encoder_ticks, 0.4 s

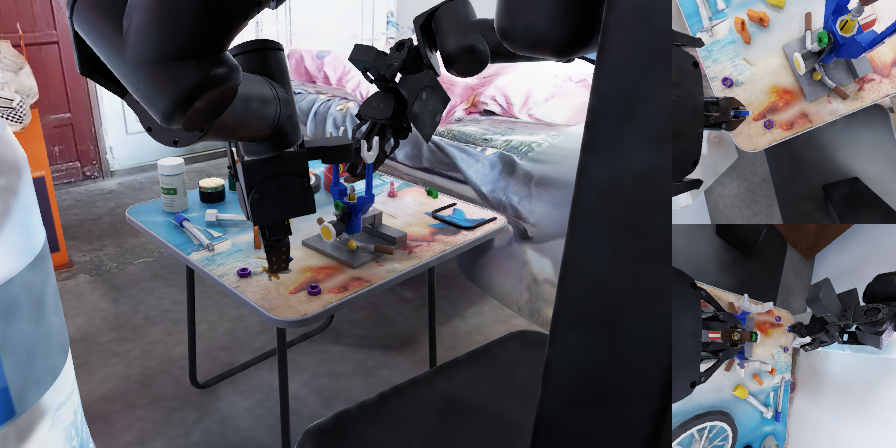R joints -25 -39 57 -108 -8 34 50, 345 -9 140, -6 67 -74, 100 8 0, 19. L joints -21 53 -67 -114 -32 33 -68, 304 196 52, -3 -10 -99, -92 39 -1, 8. Camera -349 657 461, 69 -61 -40, -66 -75 0
1769,1607,2701,815,1953,2430,2615,19,1807,2655,1282,754,1689,2426,1280,8

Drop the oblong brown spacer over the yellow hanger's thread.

1776,1618,2700,810,1953,2450,2599,0,1806,2655,1283,754,1689,2427,1278,0
